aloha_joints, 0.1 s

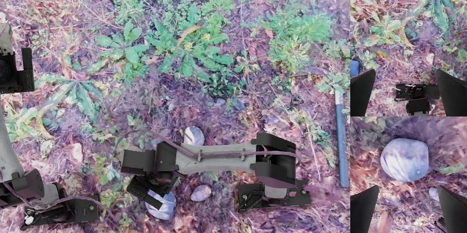R joints 80 99 74 -54 -7 26, 21 16 259, -8 20 -98, 81 -55 -18, 86. L joints 12 85 107 -86 4 10, 271 360 488, 44 2 -90, 2 -100 -1, 87. Camera -184 -3 1472, 33 -3 -94, -8 -100 0
[0.211, 1.482, 1.871, -1.508, 0.075, 0.178, 1.00, 1.401, 1.736, 1.297, -0.945, -0.119, 0.446, 0.99]

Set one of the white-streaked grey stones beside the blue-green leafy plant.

[0.211, 1.482, 1.871, -1.508, 0.075, 0.178, 1.00, 1.408, 1.772, 1.283, -0.944, -0.126, 0.454, 1.00]
